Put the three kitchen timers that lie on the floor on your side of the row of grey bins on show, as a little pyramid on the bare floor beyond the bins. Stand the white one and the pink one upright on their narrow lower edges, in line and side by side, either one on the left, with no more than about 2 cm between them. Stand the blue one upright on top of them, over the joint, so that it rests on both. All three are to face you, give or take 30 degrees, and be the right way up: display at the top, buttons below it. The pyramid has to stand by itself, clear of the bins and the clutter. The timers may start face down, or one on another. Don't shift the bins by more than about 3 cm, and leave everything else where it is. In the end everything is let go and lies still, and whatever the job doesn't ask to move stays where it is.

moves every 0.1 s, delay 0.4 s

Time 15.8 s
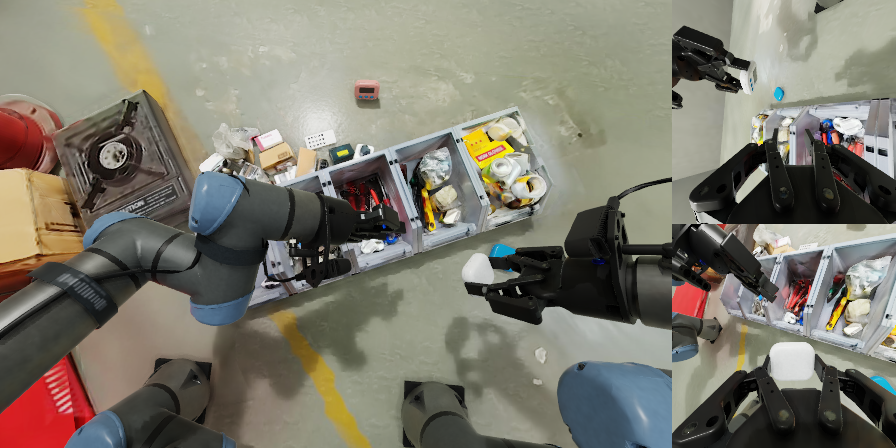C582 R553611245443582504568545557065 L522618260581559495441579485043

L501500497
hold
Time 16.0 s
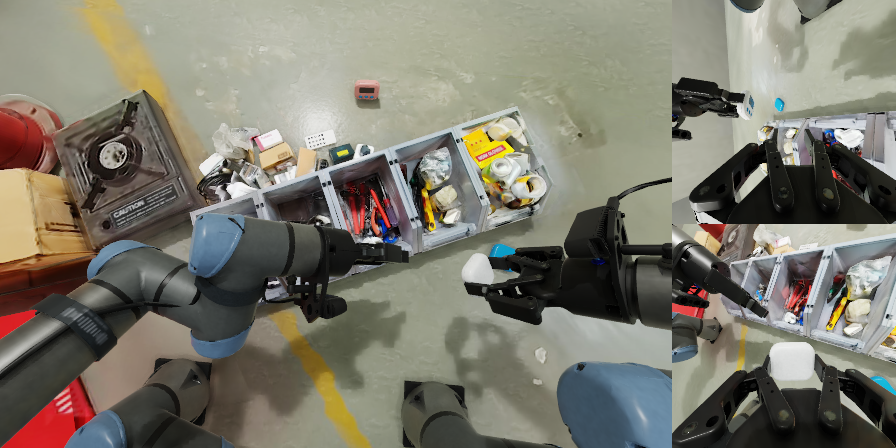C582 R553611245443582504568545558065 L523617250582558495442582499043

hold
hold
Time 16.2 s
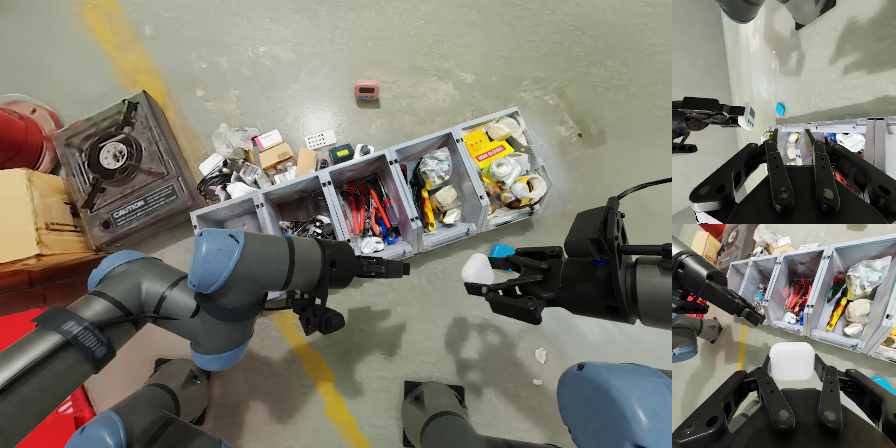C582 R553611245443582504568545558065 L524617246582557494443582504043

hold
R500500500498503500490 L503496500
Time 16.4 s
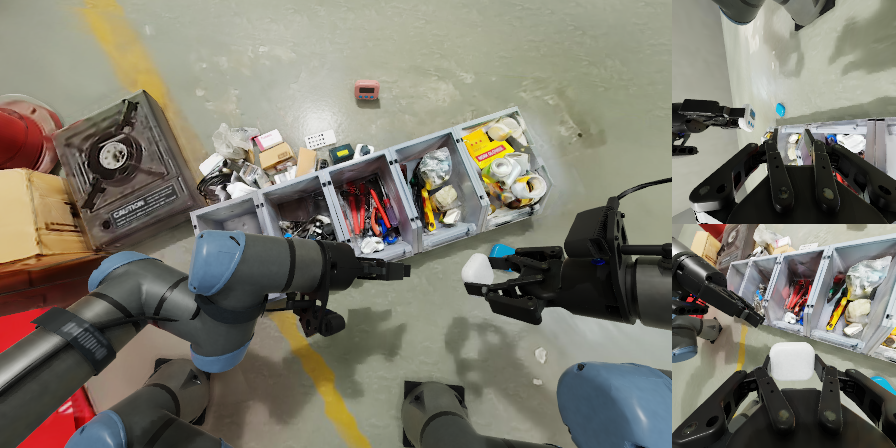C582 R553611245443582504568545558065 L524617246582557494443582504043

R500500500495506500490 L506491499
R500500500486519501490 L518473497
R500500500478530501490 L528458496
R500499501471541502490 L533451495
R501499501469545502490 L531455495
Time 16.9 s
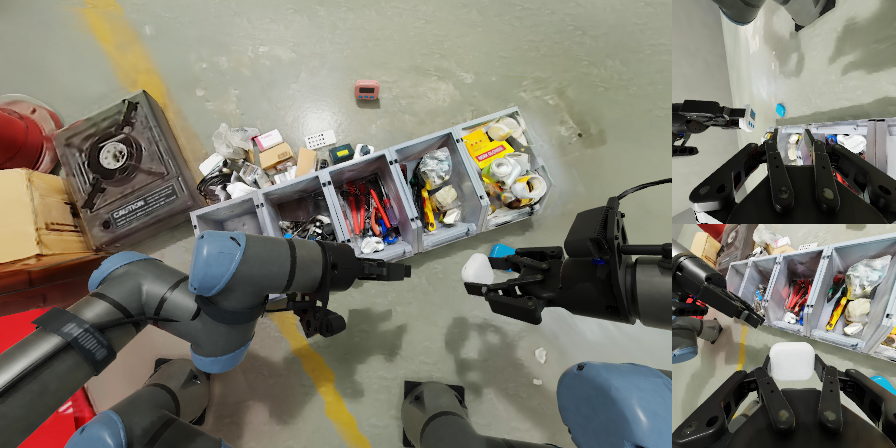C582 R553611245443582504570546554065 L525616246582557494443582504043

R501500501468547502490 L519471497
R501500500468547502490 L510485498
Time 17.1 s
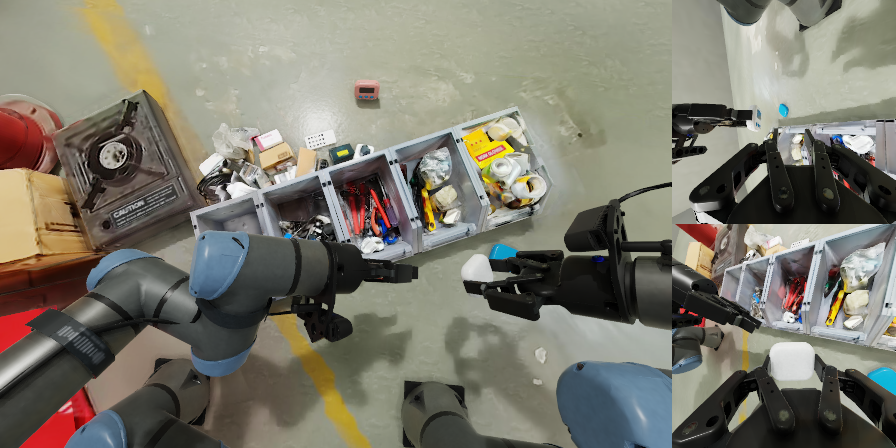C582 R553611244443582503577553535065 L529609245582557494443582504043

R500500500470543502490 L502497500
R500500500472539502490 L502498500
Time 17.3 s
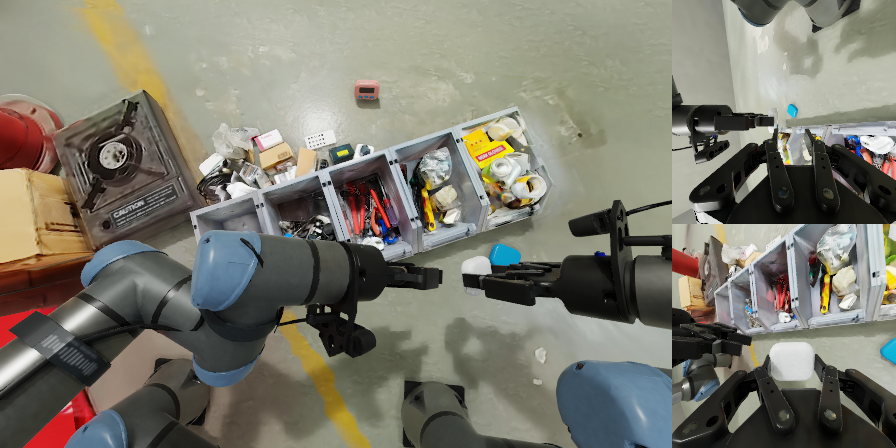C582 R553611245443582503582557510065 L534603245582557494443582504043

R501500500482526501490 L507503501
R501500500489515501490 L513508500
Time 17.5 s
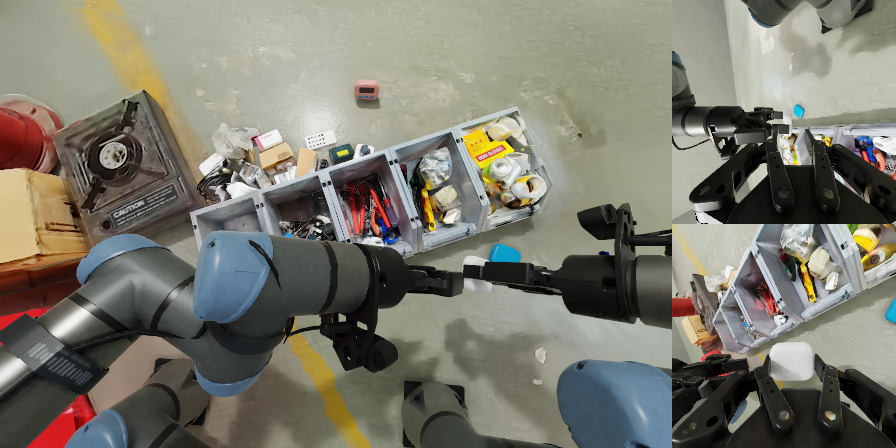C582 R553611245443582504576555465065 L537597244582557494443582504043

R501500500497505500490 L524516499
L529521498
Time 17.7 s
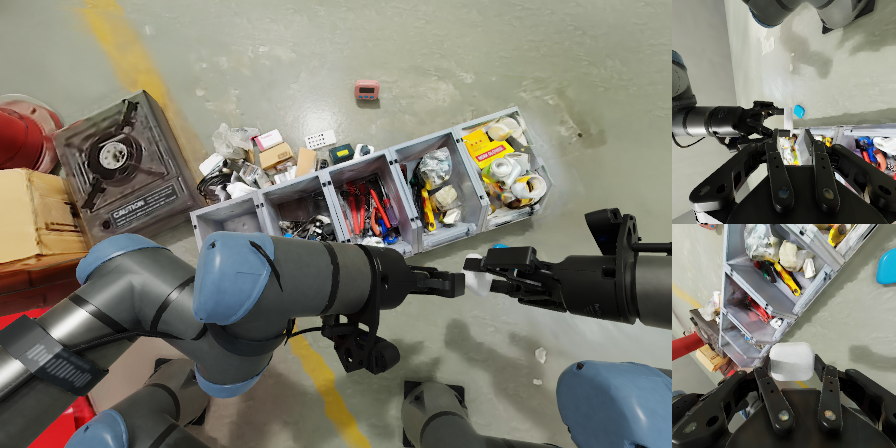C582 R553611245443582504563546437065 L538597244582557494443582504043

L531522498
L529520499
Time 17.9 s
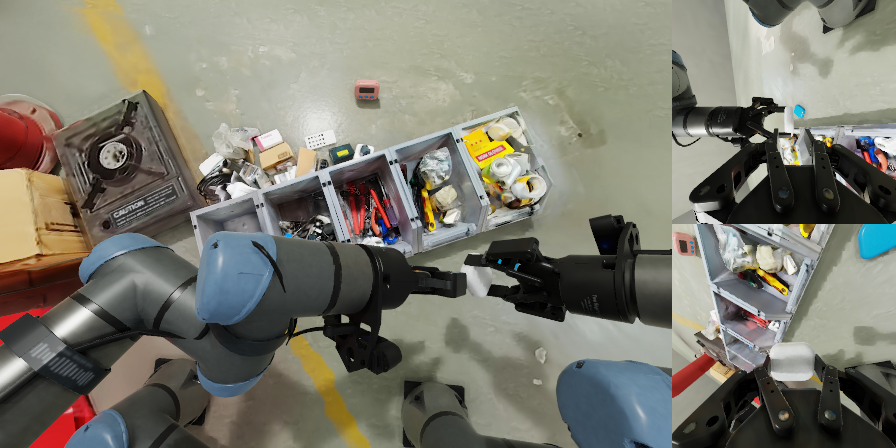C582 R553611245443582503556542428065 L539598244582557494443582504043

L519513500
L510507500
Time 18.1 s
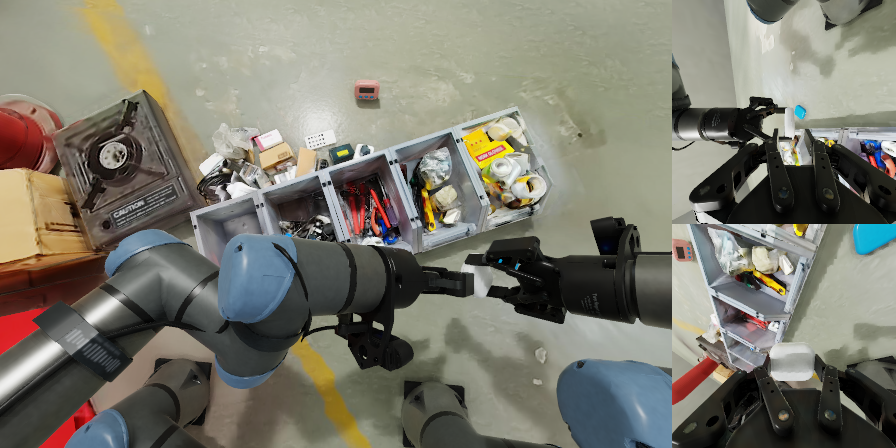C582 R553611244443582503553540426065 L543601243582557494443582504043

L503502500500499500460
L503501500500499500460
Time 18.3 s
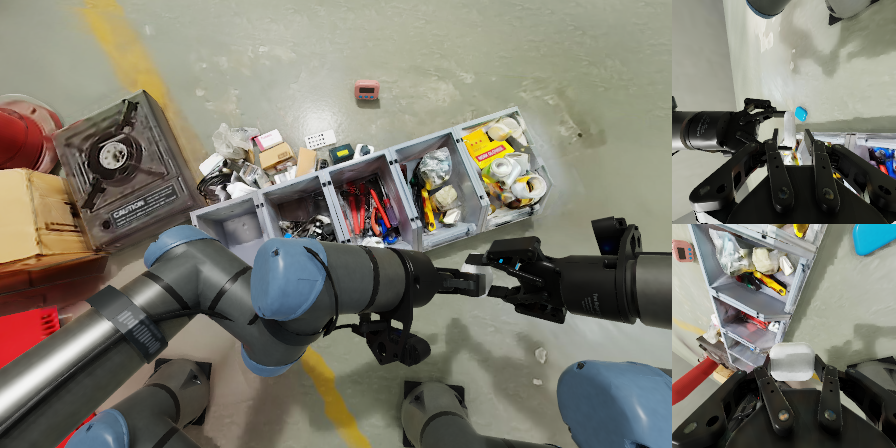C582 R553611245443582504553540426065 L550606243582557494443582504043

L501501501500500500460
L500501501499500500473
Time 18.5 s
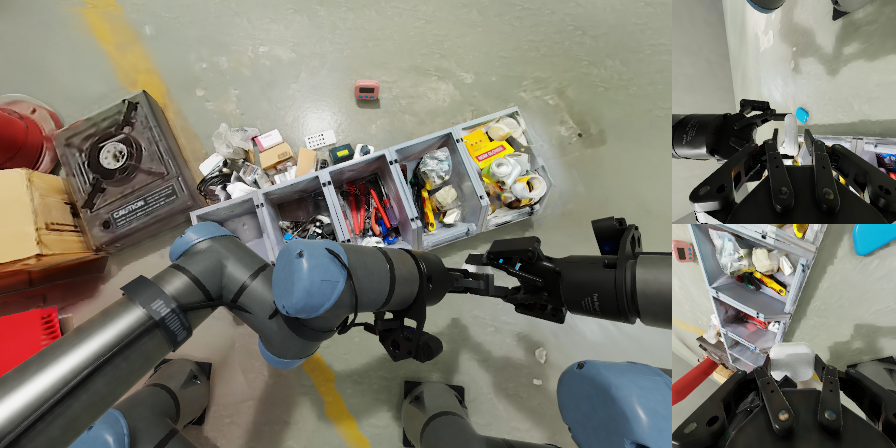C582 R553611245443582504553540426065 L552607243582558494443582504043

L500500500500500500481
L500500501500500500481
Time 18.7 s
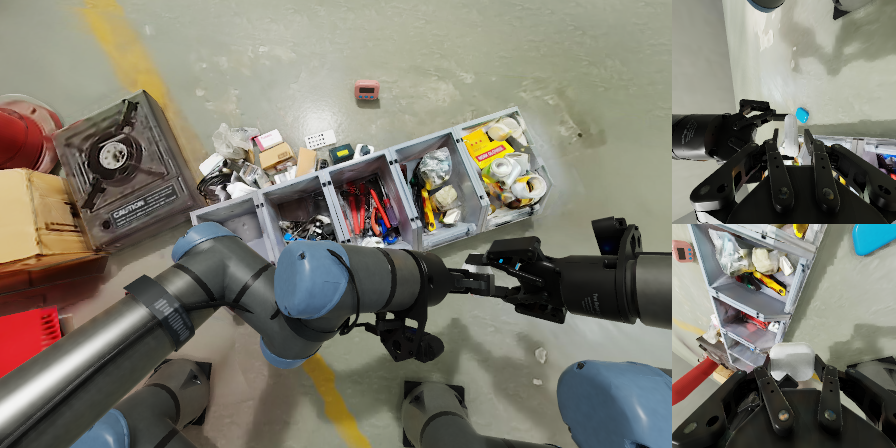C582 R553611245443582504553540426065 L553607243582557495443582504034

L500500501500500500481
L500500501
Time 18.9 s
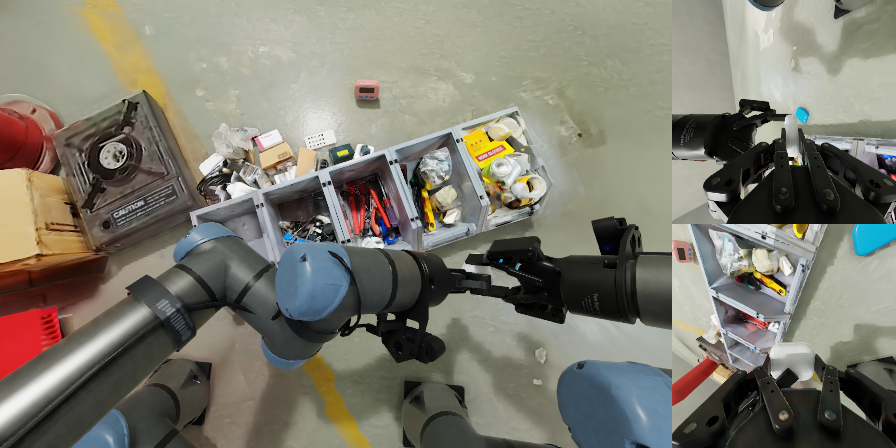C582 R553611245443582504553540426065 L553607243582557495443582504020

L500500501
L500500501
